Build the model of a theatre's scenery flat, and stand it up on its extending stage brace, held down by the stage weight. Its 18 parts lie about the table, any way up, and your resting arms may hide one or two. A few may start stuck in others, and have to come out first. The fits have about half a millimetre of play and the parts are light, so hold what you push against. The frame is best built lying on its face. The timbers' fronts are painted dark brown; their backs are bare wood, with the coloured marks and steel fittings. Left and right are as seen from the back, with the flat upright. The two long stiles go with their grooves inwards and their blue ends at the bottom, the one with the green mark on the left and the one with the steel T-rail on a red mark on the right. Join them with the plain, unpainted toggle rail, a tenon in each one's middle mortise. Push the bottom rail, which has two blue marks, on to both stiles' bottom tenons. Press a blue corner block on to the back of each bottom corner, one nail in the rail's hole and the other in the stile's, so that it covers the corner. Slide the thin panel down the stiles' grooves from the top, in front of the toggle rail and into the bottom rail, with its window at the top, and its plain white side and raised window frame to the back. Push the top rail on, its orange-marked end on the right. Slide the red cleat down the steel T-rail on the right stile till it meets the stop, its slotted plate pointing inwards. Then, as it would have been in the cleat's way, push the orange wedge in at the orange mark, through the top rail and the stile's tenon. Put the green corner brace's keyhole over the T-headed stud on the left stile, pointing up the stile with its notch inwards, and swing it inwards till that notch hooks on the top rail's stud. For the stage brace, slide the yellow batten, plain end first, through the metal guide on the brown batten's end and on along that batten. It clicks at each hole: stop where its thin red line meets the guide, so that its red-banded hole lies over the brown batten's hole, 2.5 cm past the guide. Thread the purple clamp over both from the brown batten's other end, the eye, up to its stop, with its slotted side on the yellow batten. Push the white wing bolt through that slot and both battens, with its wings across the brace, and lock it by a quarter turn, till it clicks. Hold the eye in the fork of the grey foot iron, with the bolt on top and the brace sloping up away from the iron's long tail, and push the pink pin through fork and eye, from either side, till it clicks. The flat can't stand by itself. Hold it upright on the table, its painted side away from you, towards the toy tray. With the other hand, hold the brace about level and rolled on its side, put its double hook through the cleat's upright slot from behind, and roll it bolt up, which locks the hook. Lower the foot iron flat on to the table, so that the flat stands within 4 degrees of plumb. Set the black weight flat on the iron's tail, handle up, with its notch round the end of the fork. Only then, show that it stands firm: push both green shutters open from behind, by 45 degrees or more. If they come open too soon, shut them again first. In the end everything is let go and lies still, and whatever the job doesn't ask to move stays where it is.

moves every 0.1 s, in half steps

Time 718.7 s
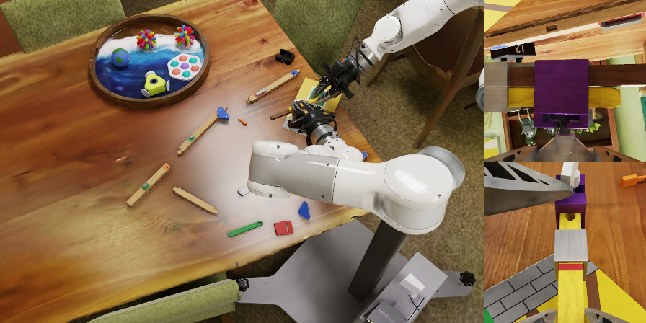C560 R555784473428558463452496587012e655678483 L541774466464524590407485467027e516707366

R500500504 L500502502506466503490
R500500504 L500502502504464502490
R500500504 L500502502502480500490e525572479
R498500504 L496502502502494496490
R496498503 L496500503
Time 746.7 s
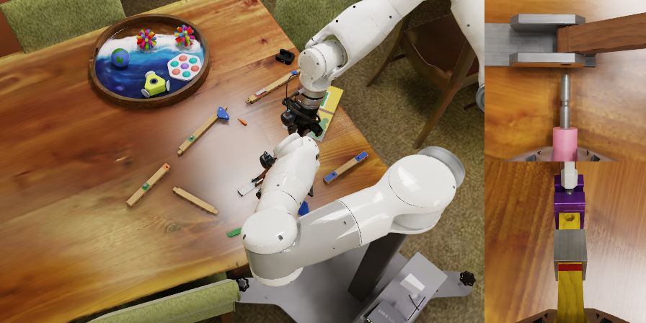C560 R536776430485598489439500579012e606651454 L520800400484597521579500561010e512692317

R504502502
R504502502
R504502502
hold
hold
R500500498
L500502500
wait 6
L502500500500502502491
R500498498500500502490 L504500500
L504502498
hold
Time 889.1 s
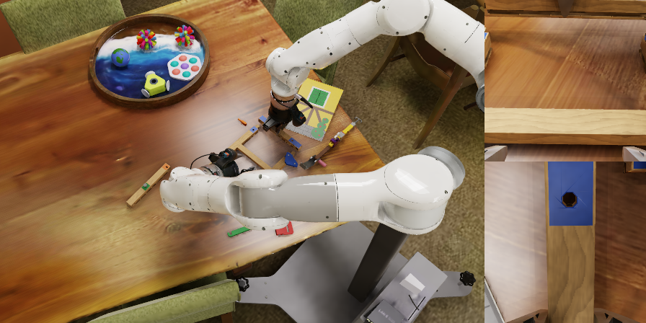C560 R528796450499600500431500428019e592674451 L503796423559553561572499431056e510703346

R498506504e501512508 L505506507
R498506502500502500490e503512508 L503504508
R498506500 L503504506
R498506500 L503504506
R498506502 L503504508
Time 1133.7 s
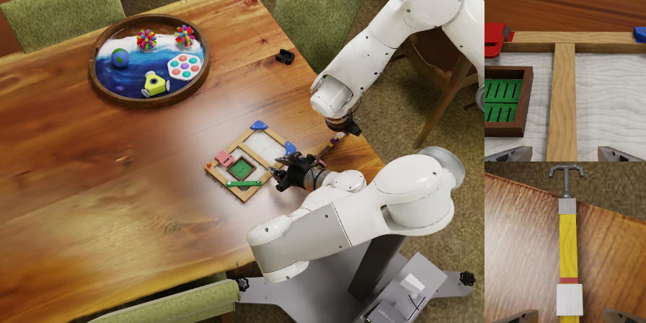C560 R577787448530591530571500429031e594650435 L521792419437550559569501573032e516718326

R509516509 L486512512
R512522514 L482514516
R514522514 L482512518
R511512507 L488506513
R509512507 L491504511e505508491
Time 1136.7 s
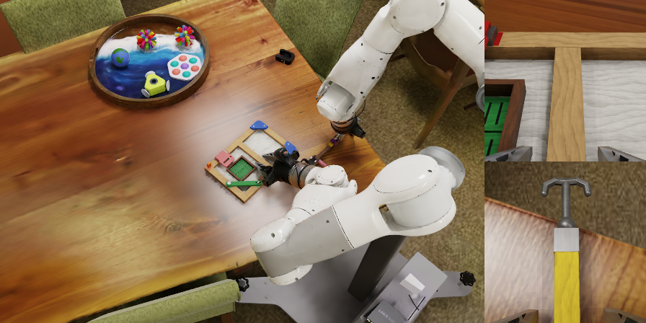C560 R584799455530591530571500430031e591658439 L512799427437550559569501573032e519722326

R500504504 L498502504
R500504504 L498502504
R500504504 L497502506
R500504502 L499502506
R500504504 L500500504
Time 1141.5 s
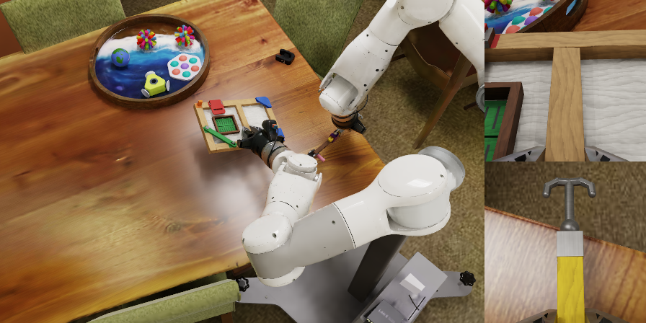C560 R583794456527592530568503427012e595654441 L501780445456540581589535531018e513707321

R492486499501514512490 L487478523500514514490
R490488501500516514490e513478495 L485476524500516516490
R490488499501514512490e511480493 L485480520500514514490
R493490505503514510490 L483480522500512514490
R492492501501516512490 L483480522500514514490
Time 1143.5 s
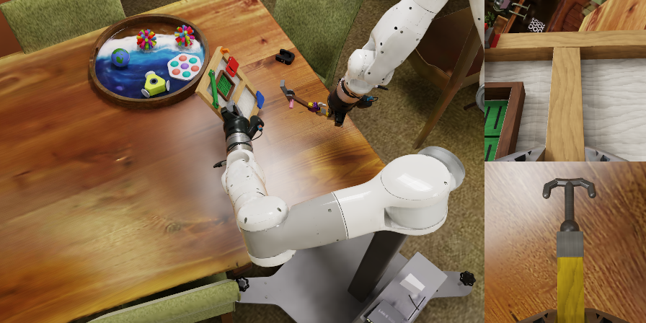C560 R565783457481596521483517403012e615640451 L491771462492516598548587490018e511705330

R481488504491530523490 L497496508504508515490
R481486504491530523490 L497496508505508513490
R483486504489530523490 L495496507505508513490
R481486504489530523490 L495496507505508513490
R481488504487528521490 L495496507507508513490
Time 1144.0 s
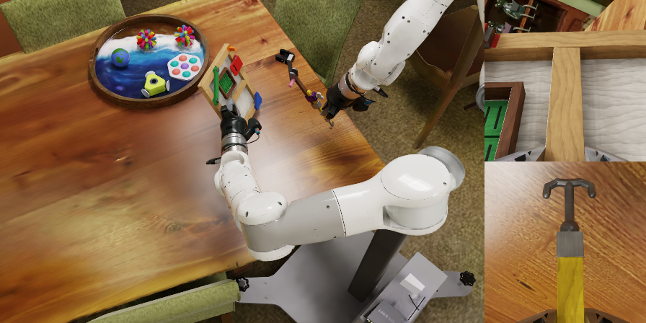C560 R560779458467593519457504410012e622640457 L490771463497513599537592489018e511706333

R482488500485528520490 L497496508506508515490
R480486500483528522490 L497498508506508515490
R480486500479526520490 L495498507507508513490
R480488502479526520490 L495498507507508513490
R477486503479528520490 L495496507507508513490
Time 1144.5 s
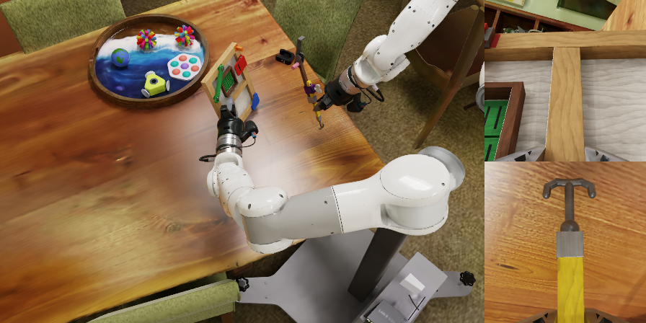C560 R554775459454588514436479426012e631645465 L490771465504507600523597492018e511709338

R480488502479526520490 L495496507507508513490
R476486499479526522490 L495498507506506515490
R478486499479526520490 L495498507506506515490
R478486499479526520490 L497496508507508513490
R486490500486516512490 L495496505505504507490
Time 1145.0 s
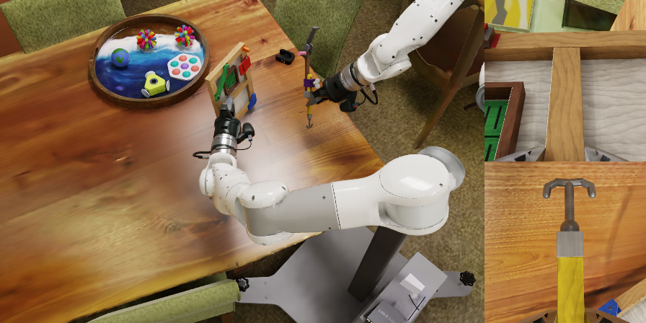C560 R549772460442581512427456447012e640651472 L489771466510503599511599495018e512711343

R488492499487512510490 L495498505503502506490
R482488498484516512490 L497496506505504509490
R484490502484516512490 L497494506505504509490
R484488502485512510490 L498496504505504507490
R485490504485514508490 L498496504505504507490
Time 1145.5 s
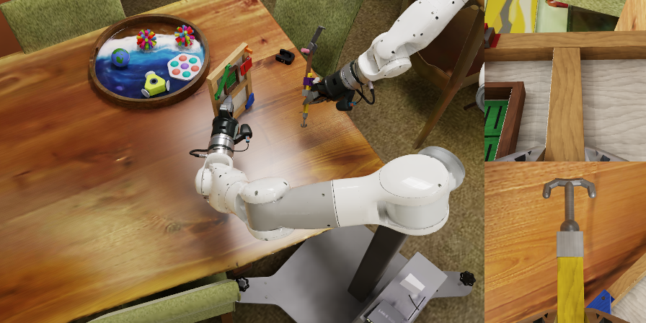C560 R546770459437577508426444463012e645656476 L488771467513501599504600498018e513713346

R484488502485512510490 L497498506505504507490
R486490502487510508490 L497496506503504506490
R487492505489510507490 L500496504
R488492503489508507490 L500494502
R490492503489508507490 L500492502
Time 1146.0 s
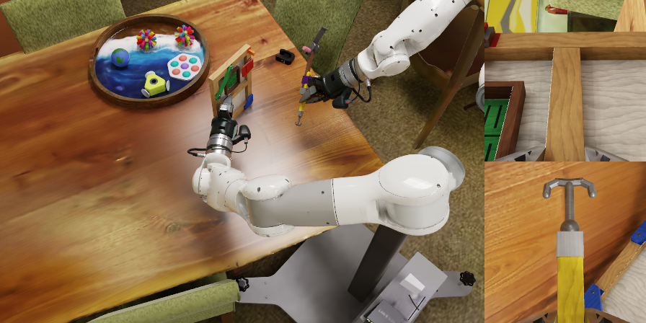C560 R543768459433574505427436476012e648660478 L488771467515501599501600499018e514715349

R490492503491508507490 L500492502
R490494503491506505490 L500492504
R492494503493506505490 L500494502
R492494503496506503490 L500494502
R494494501494504503490
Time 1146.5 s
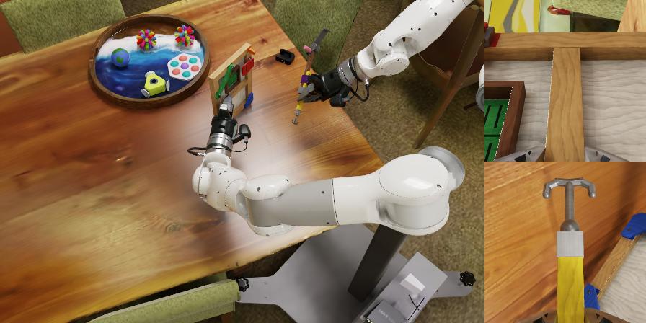C560 R541768460431572504428432484012e650662479 L488770467516500599501600500018e513714349

R494494501494504503490
R493494505496506503490
R494494501496504503490
R494494501495504505490
R492496503493504505490
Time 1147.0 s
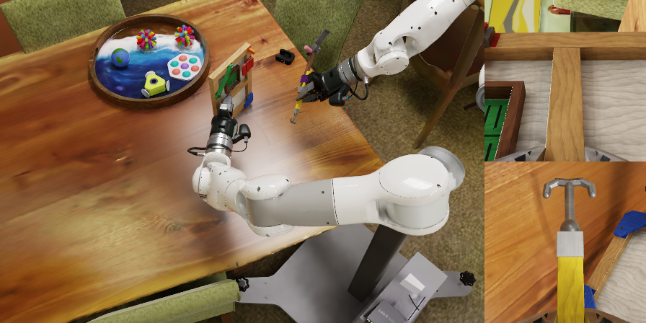C560 R540767460429570503430429490012e652663479 L488770467515500599501600500018e513714349

R494496503494504503490
R494494503496506503490
R492494501496506503490
R494494499494504503490
R494494501494504503490
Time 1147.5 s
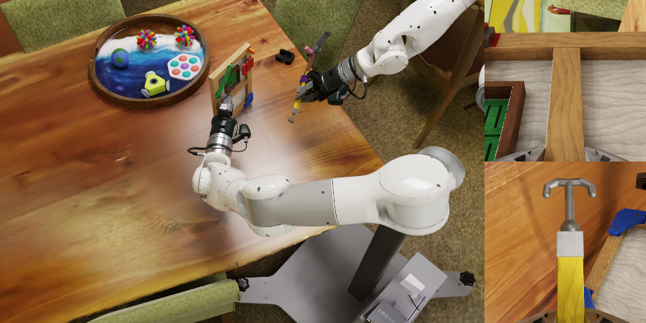C560 R539766460428569502431428496012e653665480 L488770467515500599501600500018e513714349

R494496503
R496496502
R498496504
R498496504
R498498502
hold
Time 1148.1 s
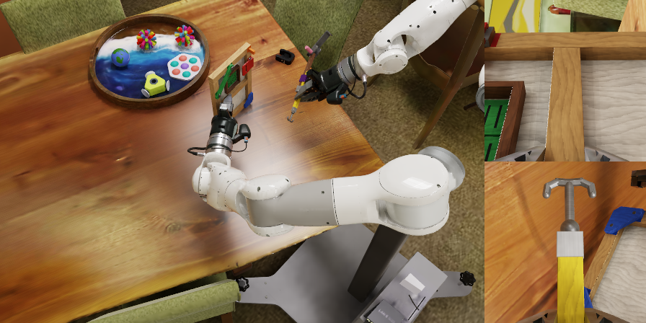C560 R539766460427568502432427498012e653666480 L488770467515500599501600500018e513714349

hold
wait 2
R490494501489508507490
R482488502476518513490
R479486504470520515490
R480486502470520513490
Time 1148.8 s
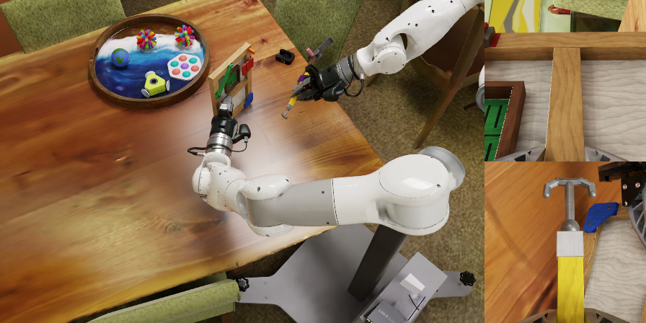C560 R535764460422562500439423518012e656671481 L488770467515500599501600500018e513714349

R481490504468518512490
R486494500466516512490
R492498503467516508490
R492498501467516508490
R490498503467516510490
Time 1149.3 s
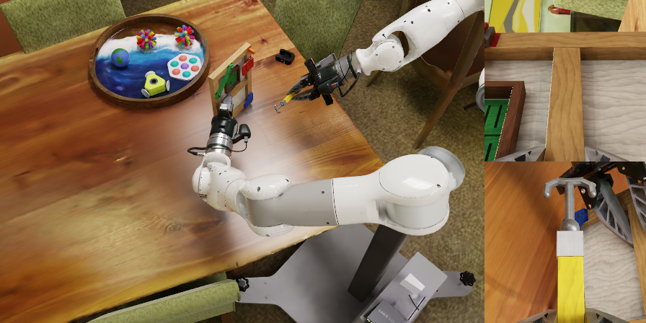C560 R532763460416554494450429549012e660678482 L488770467515500599501600500018e513714349

R492500501465514510490
R492498501465514508490
R492498503467514508490
R492498503467514508490
R492500503465514506490
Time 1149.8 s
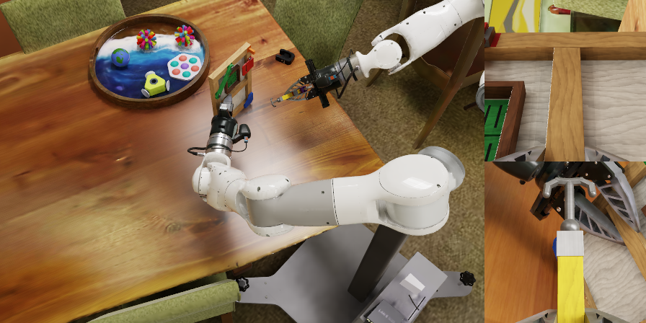C560 R530762460412546490463446576012e662684483 L488770467515500599501600500018e513714349

R492498501463512506490
R492498501463510504490
R494500501463510504490
R492498501463508504490
R494500501463508504490
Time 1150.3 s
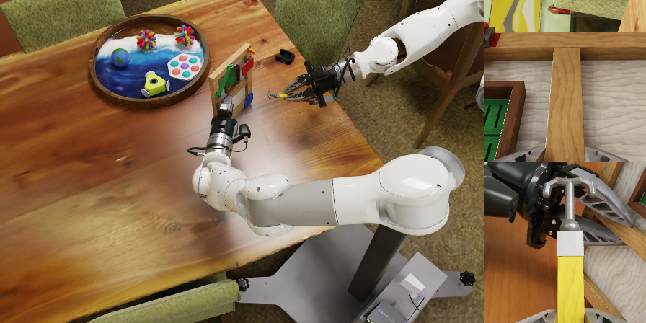C560 R528762460409538484473474593012e662688483 L488770467515500599501600500018e513714349

R492498503463510504490
R492500497464508502490
R490500497463508504490
R492496499464506502490
R494496497464504496490
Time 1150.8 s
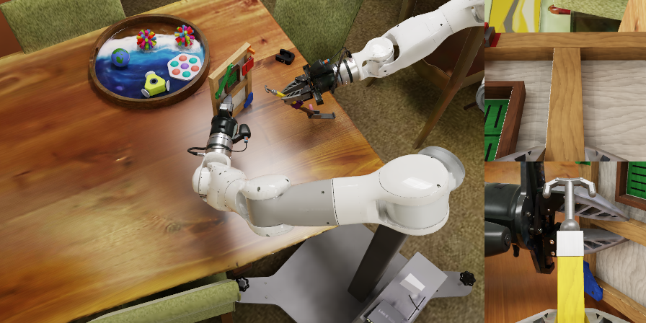C560 R526762461407531479481507598012e660692483 L488770467515500599501600500018e513714349

R492492499466502496490
R494494497466502498490
R494496499466502496490
R494494499466502496490
R492492499466502498490
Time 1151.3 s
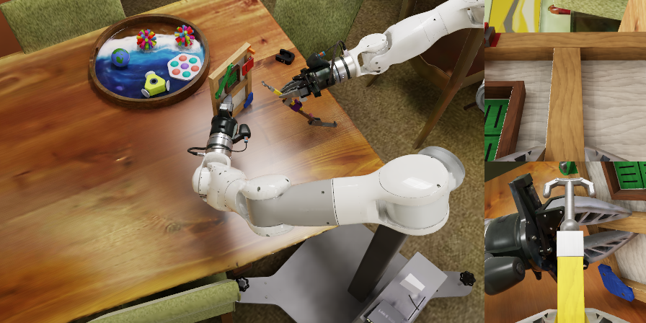C560 R525761460408527472484538591012e659694483 L488770467515500599501600500018e513714349

R494494499466502496490
R494494499466502496490
R494492499466502498490
R494496497464502496490
R494494499464502496490
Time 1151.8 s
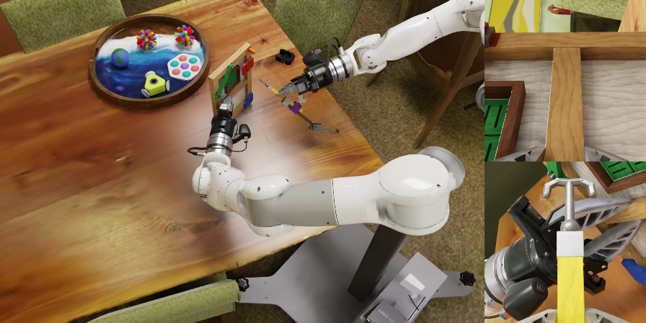C560 R524760460408522468488563576012e658697483 L488770467515500599501600500018e513714349

R492492499466502498490
R494494499466502496490
R494494497466502496490
R494490499466502498490
R496494500480502500490
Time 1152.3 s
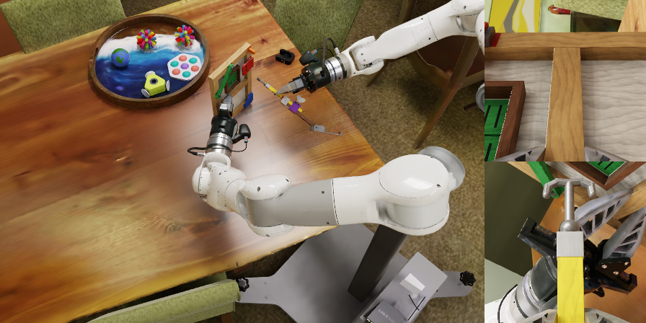C560 R522759460408514464493585552012e655701483 L488770467515500599501600500018e513714349

R496494500482502498490
R496492500476502497490
R496494498478500499490
R496496500480502500490
R496494500476502497490
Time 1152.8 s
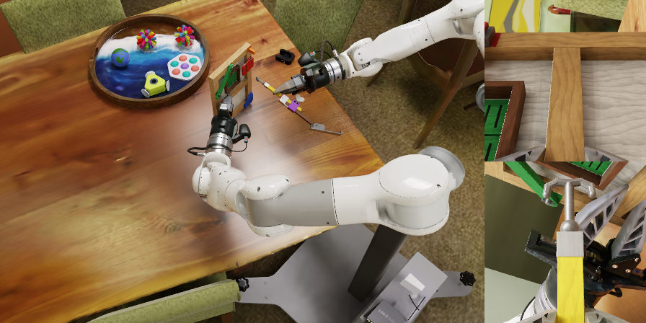C560 R521758460407510464496594535012e654703482 L488770467515500599501600500018e513714349

R496492498476500499490
R494492499478502499490
R494494499476502497490
R496494500476502497490
R496494500476502499490
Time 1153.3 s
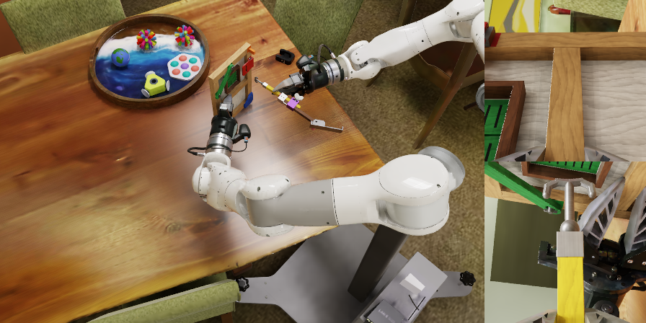C560 R520757461407504464499599514012e653705482 L488770467515500599501600500018e513714349

R496492500476502499490
R496492500476502499490
R496494500488500501490
hold
R500496500
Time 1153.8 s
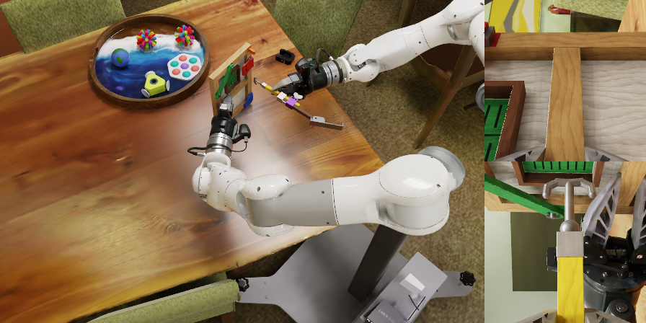C560 R520757461407501464500600502012e652707482 L488770467515500599501600500018e513714349

R500494498
R500494498
R500496498
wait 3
L500504500
L498506500
L500508500
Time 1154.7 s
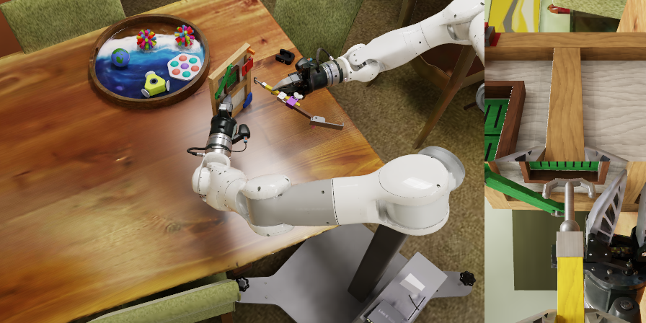C560 R520756460407500464500600502012e652707482 L488771468515500599500600500018e514715349

L502508500
L502508498
L502508498
L502510498502500500490
L504510500
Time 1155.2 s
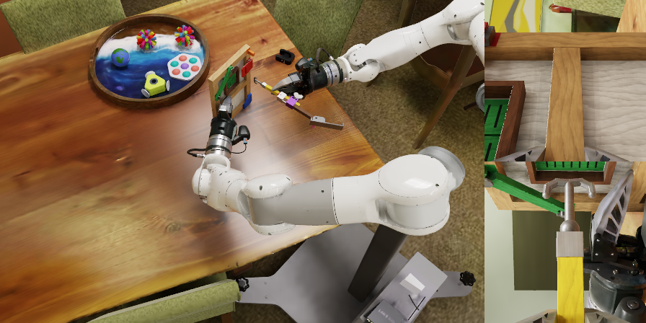C560 R520756460407500464500600502012e652707482 L488772467515499599500600501018e514716350

L502510500
L500508498
L502508498
L504510498
L504508500
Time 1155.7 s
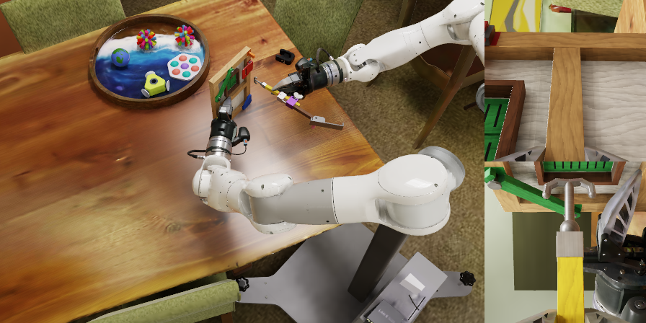C560 R520756460407500464500600502012e652707482 L488774468515499599500600501018e515718351

L502508498
L502508498
L502510498
L504508500
L504508500
